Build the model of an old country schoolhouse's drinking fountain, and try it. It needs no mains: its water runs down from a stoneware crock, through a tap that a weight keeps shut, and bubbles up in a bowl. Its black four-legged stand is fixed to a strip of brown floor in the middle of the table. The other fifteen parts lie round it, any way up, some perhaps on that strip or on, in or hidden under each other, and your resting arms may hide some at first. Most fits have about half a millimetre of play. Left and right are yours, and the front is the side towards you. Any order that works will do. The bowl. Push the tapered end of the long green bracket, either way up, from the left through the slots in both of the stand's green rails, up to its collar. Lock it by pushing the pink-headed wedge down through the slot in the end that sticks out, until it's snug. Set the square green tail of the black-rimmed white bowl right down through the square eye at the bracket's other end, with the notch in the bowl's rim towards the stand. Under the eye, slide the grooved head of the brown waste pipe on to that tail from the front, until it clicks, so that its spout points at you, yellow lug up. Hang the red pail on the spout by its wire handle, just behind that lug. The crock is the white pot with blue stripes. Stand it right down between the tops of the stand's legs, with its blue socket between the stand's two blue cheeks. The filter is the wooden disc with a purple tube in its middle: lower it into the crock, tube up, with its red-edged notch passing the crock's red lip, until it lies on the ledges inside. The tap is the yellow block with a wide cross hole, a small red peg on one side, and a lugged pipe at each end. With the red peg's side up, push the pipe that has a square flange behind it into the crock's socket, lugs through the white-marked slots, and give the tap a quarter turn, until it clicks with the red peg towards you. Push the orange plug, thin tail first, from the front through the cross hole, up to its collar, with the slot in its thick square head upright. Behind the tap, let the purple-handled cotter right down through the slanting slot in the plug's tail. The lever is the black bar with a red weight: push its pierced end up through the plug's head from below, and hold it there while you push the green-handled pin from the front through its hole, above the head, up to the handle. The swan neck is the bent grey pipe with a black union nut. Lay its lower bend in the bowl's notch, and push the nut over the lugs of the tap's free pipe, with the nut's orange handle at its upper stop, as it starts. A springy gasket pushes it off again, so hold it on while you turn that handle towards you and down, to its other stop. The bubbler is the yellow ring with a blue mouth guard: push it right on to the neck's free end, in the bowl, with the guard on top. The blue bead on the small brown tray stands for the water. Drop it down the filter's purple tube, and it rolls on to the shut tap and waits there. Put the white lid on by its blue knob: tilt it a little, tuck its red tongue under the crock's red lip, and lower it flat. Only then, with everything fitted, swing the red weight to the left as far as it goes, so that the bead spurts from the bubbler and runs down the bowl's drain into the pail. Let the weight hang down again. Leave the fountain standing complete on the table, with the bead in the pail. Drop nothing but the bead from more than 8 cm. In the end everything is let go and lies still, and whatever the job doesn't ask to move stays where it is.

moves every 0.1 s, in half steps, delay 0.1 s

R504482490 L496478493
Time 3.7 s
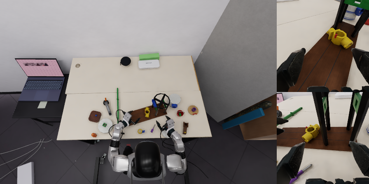C564 R540758319452528583588513546082e567753238 L493764328568532566572487432082e454752254

R507466482 L494458486
R512444472 L488426476
R515434466 L485408470
R520450469 L479418476
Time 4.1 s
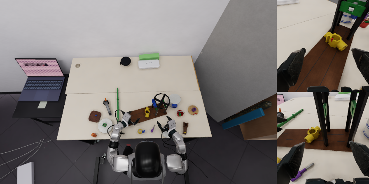C564 R542751315452528583588513546082e569753237 L492754325568532566572487432082e453751254

R526470475 L479440484
R531488481e524480473 L462458498
R534494481e526476469 L449460505499496501500
R543492481 L432464502497492500500
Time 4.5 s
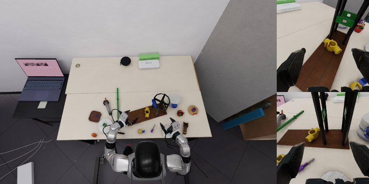C564 R548748310452529583588513546082e572750234 L486744323568532566572488432082e448748256

R555490479501502501500 L421470496496488499500
R550492485 L434478495497490497500
R554492484499502493500 L434490484496488499500
R561494479499502487500 L431498472494484497500
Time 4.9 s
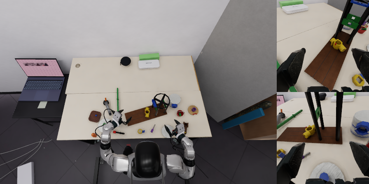C564 R555747307453529583588512546082e575746229 L476741322565533569575486436082e444745255

R574494475497504483500 L420500464494480500500
R554494484500506489500e519468473 L445494475499488501500
R558492485497508486500e519466476 L447496471497486503500
R561492479495508483500 L442500464496484501500
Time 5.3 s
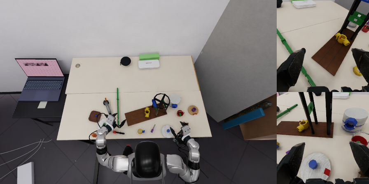C564 R564747304457535583589506544082e578741224 L466742317559535573580484443082e441744247

R575490474492508477500 L428504453493478501500
R557490481496506482500 L447498468496484501500
R558488479496508482500 L447496465496482504500
R561486474495510483500 L441500460493480507500
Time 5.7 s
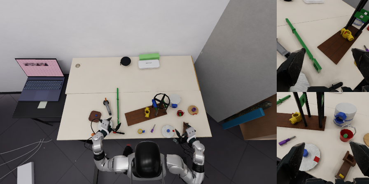C564 R573746300462542582591498542082e581735221 L456744310551539577586481452082e440743239

R574484467490512479500 L430504448489474508500
R557484478495510483500 L447498465494482506500
R543486483496508487500 L452494466496482507500
R533488488497508491500 L452494466494484508500
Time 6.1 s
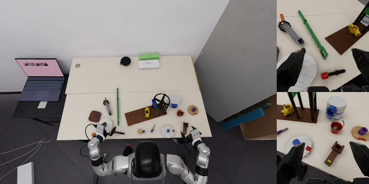C564 R581744295470549582592492539082e581731218 L448745302541544580591482463082e440741233

R531490486497508491500 L451494461493482510500e492474457
R528490489499506493500 L458494468494484508500e492474463
R527490490497506494500 L466492474496486507500
R521492493499506496500 L475492486500490506500
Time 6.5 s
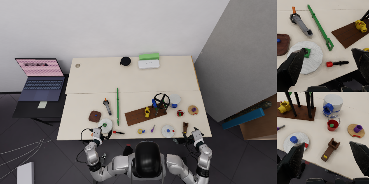C564 R584743293473551581592490537082e581730217 L441744296532549581595484472082e439739227

R516494496 L479494487497492506500
R511496497 L479496487497494506500
R511498497 L479496484496494504500
R509498497 L479496484497494506500
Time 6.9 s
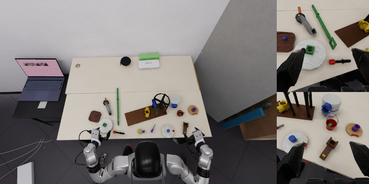C564 R585743293474552581592489537082e582729217 L439744295529551581596486475082e439738225

R509496497 L478494486497492506500
R509496497 L478494486497492506500
R507498499 L483496489497494506500e496480482
L487498493499496504500e496482484
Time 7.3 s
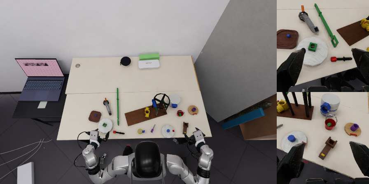C564 R586743293475552582593489535082e582729217 L437744292526552581597487478082e439736224

L492496497
L489494500
L489498497
L489498497
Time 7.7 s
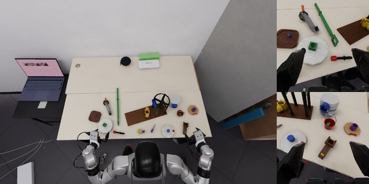C564 R586743293475552582593489535082e582729217 L437743292526552582597488477082e439735222

L492498497
L496498499
hold
hold
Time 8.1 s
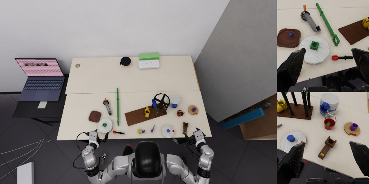C564 R586743293475552582593489535082e582729217 L436743292524552582597488478082e439735222

hold
hold
R504504513501504504477
R508508526500510508477
R511518551496518516487
